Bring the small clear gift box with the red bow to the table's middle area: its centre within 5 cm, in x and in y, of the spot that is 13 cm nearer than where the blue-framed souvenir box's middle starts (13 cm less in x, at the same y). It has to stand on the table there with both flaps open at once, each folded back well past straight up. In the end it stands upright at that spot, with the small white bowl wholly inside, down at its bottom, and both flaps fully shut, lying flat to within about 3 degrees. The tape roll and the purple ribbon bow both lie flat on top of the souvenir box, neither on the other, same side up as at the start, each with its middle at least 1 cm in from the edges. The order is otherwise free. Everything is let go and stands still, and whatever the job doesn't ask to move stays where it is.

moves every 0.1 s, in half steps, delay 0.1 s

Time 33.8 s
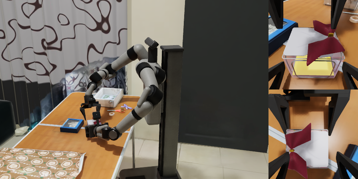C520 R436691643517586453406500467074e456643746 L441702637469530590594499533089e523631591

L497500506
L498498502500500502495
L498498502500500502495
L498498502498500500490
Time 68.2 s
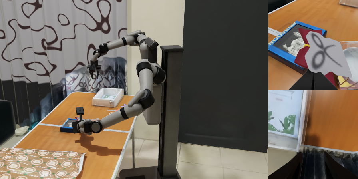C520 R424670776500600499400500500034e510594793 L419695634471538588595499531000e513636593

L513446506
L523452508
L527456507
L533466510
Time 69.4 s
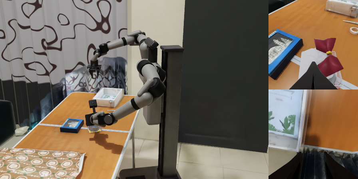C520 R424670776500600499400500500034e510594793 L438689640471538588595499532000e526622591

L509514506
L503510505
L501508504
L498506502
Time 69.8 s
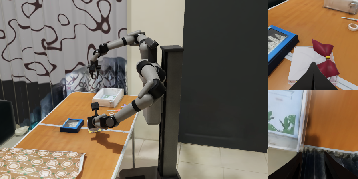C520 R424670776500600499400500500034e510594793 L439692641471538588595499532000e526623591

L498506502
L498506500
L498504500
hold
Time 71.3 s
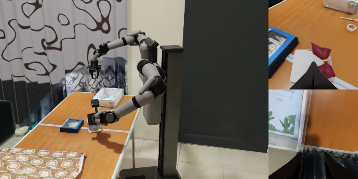C520 R424670776500600499400500500034e510594793 L440686641473544586596501530000e528617591

L505466519478510500514
L509468532476510500507
L508474538479510503505
L508484536483508503500
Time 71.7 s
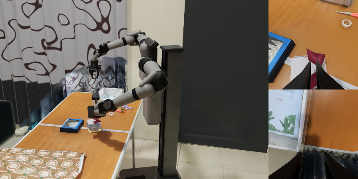C520 R424670776500600499400500500034e510594793 L442682646480558579598504521006e529612592

L513496543478508500506
L517496558473510502506
L519492580465516504513
L525496593457520503511
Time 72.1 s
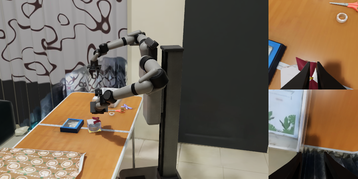C520 R424670776500600499400500500034e510594793 L446684655487574566599505514015e527611593

L531494613453524502517
L534494621447526501512
L535494628447530501517
L537490628451532500512e340494584
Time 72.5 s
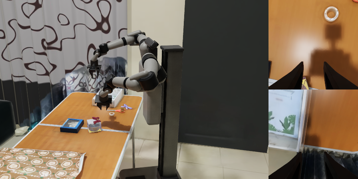C520 R424670776500600499400500500034e510594793 L452687673496592539600505499033e514614597

L533494615455528500515e350474608
L524494597457524503510
L518510572467520503509
L525528557478516498505
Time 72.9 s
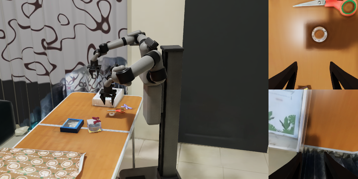C520 R424670776500600499400500500034e510594793 L459688695500600506598501479052e485614617

L514538527488506498500
L505538517e481514527
L501532506e492508513
L502524502
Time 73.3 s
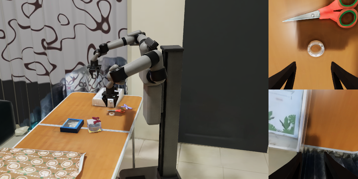C520 R424670776500600499400500500034e510594793 L460697698501600499597499477054e478616626

L503510505
L504504503
hold
hold
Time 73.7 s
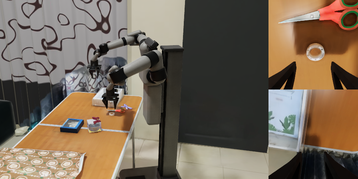C520 R424670776500600499400500500034e510594793 L460698698501600500597499477054e478617627

hold
hold
hold
hold
hold
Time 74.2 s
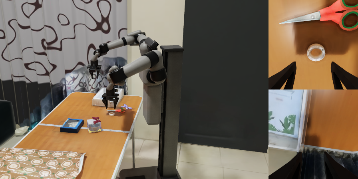C520 R424670776500600499400500500034e510594793 L460698698501600500597499477054e478617627

hold
L504508499
L504520499
L506528499
L504530501
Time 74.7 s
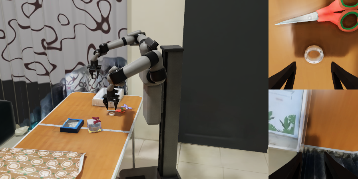C520 R424670776500600499400500500034e510594793 L462701698502600500597498477054e477619627

L500528500
L498526502
L496522501e496502510
L496518501e496498510
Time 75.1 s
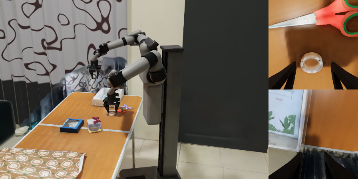C520 R424670776500600499400500500034e510594793 L462707699501600501597499477054e477622627

L498508500
L496500499
L498498500500500502495
L498498500500500502495
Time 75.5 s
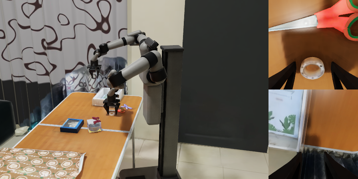C520 R424670776500600499400500500034e510594793 L462708699501600501597499477053e476622628

L498498500500500500490
L498498498498500500490
L500498498498500500490
L498498500500500500490
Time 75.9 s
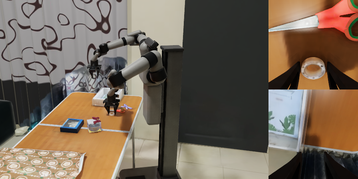C520 R424670776500600499400500500034e510594793 L462708699501600501597499476038e476622628

L500500498500500500490
L498500498500500500490
L500500498500500500495
L500500498500500500495
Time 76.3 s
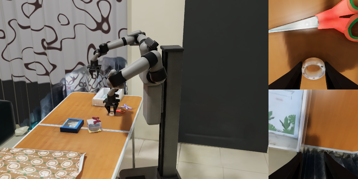C520 R424670776500600499400500500034e510594793 L462708699501600501597499476035e476622628

L500500498500500500495
L500500498500500500505
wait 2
L502486498
L500472498
L500446502
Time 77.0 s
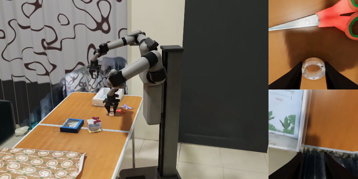C520 R424670776500600499400500500034e510594793 L462707698501600500597499476035e477621628

L499426504
L489420494
L480426484
L460442471500494500500
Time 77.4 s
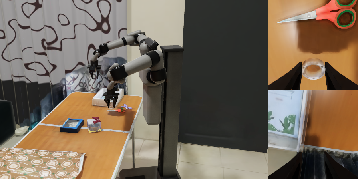C520 R424670776500600499400500500034e510594793 L460695697501600500597499476035e479612626

L449458463500492500500e531446485
L428480443500488500500e530462481
L412490430500488502500
L402498419498486502500
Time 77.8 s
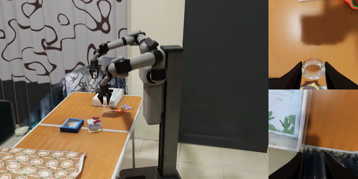C520 R424670776500600499400500500034e510594793 L449688689502600501598499481035e485603623

L399500416498484502500
L394498419500486502500
L396500421500486500500
L405500427500488500500
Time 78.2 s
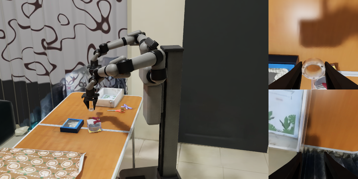C520 R424670776500600499400500500034e510594793 L425688669501600500600499493035e487603620

L416504435502490500500e484530497
L427504453502492500500e482532501
L436506457500492498500
L450504469500494498500
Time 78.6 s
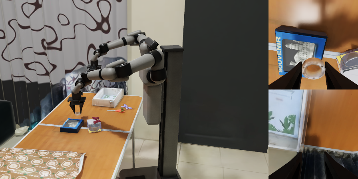C520 R424670776500600499400500500034e510594793 L411689657500600499600500500035e485607619

L455500476
L462500483502498500500
L468502484
L467508482502496498500
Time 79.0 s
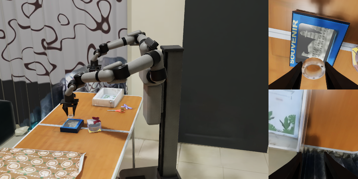C520 R424670776500600499400500500034e510594793 L401690649501600499600499504035e481611622

L459510479
L466518484500496500500
L479526492
L489530506
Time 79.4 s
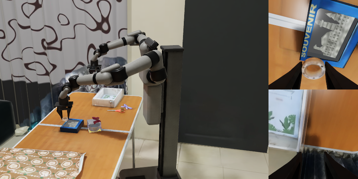C520 R424670776500600499400500500034e510594793 L395693644501600499600499507035e478614624

L495528507
L497528508
L495528507
L495524505
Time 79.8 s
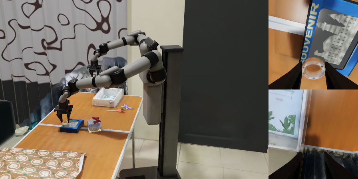C520 R424670776500600499400500500034e510594793 L395698644502600500600498507035e477618625

L495518507
L495508507502500502514
L495502507502500502511
L493498507502500502507
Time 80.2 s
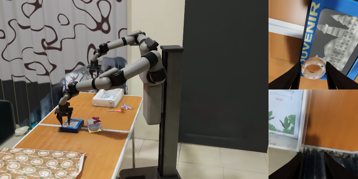C520 R424670776500600499400500500034e510594793 L395701644502600500600498507041e477619625

L495498507
L495498507
L497498506
L497498506
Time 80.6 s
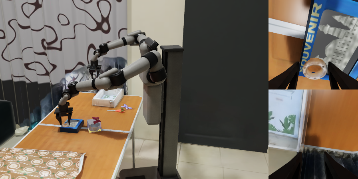C520 R424670776500600499400500500034e510594793 L395701644501600500600499508045e477620625

L498498502
hold
hold
hold
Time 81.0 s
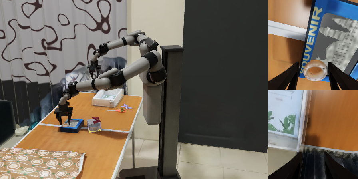C520 R424670776500600499400500500034e510594793 L394701645501600501600499507045e477619625

hold
L500484498
L500468500
L504446503
L505428505
L516436513500512498500
L529452521500522498500
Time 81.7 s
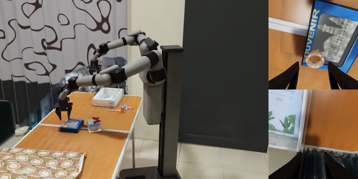C520 R424670776500600499400500500034e510594793 L394690646500600500600500504045e479614624

L549474537500534498500
L561490547498542498500
L571494559500552498500
L574492565500558500500
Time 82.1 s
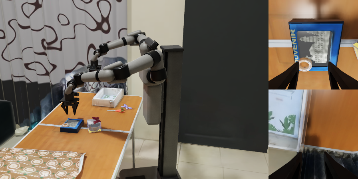C520 R424670776500600499400500500034e510594793 L406688657501600501596499474045e484609620

L576488566500560500500
L578490566498562500500e524488480
L578490566498562502500e519494483
L582494569500562500500
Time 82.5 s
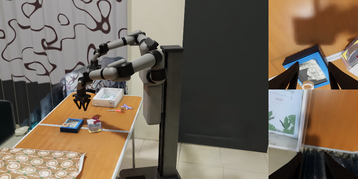C520 R424670776500600499400500500034e510594793 L422686672500600500575501434045e488606617

L584498567498562498500
L582498567498562500500
L579492570500562502500
L581494575500564500500
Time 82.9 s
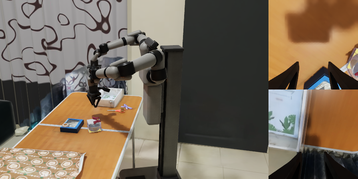C520 R424670776500600499400500500034e510594793 L436686684501600500544500410045e489605617

L582496577498564500500
L582496577498564500500e474512522
L584494577500566500500e469518525
L583496575498564500500
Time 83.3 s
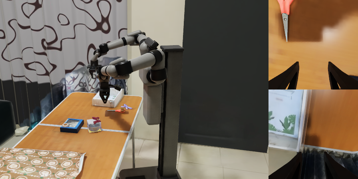C520 R424670776500600499400500500034e510594793 L455685701500600501494501400045e484605622

L583498571498564500495
L587498576498566500495
L583498573498562500495
L579496570498560502500
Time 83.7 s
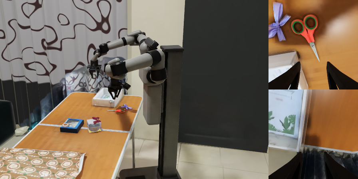C520 R424670776500600499400500500034e510594793 L471685716501600501451501413040e477609632

L565506558498556502500e465528565
L554514550498552502500e469534564
L537532535498534500500
L527540523500518502500
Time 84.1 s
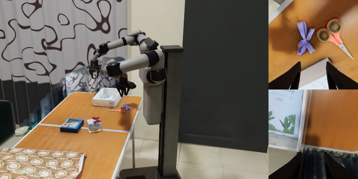C520 R424670776500600499400500500034e510594793 L482686726500600501426501433039e472613642

L515546509498506500500
L509544508
L503534507
L504526503
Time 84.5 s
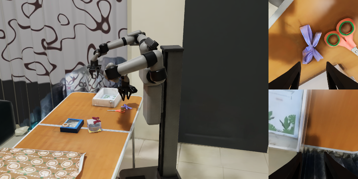C520 R424670776500600499400500500034e510594793 L484696728500600499422500437039e470619647

L500512502
L502506498
hold
hold
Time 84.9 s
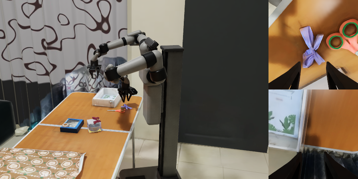C520 R424670776500600499400500500034e510594793 L484697728500600500422500437039e469621648

L502512498500506500500
L503524496500510500500
L505532495500512500500
L505532495500510500500
L505528497500506500500
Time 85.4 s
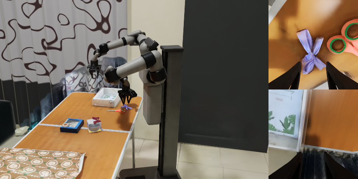C520 R424670776500600499400500500034e510594793 L485703727500600500418500442039e469624648

L502526500
L502524500
L502520500
L502510500
